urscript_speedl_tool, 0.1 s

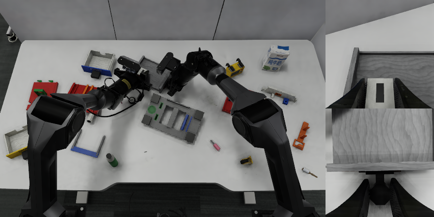R 33 823 488, -35 92 17, 47 1 88, 22. L -77 795 528, 41 50 76, 88 1 -48, 28. Camera 840, 0 90 43, 100 0 0

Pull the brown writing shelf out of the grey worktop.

speedl(in_tool([-0.012, -0.001, -0.005, -0.06, -0.02, 0.04]), a=5) # right
rq_move(255) # right
speedl(in_tool([0.000, 0.000, 0.000, 0.00, 0.00, 0.00]), a=5) # left
rq_move(255) # left
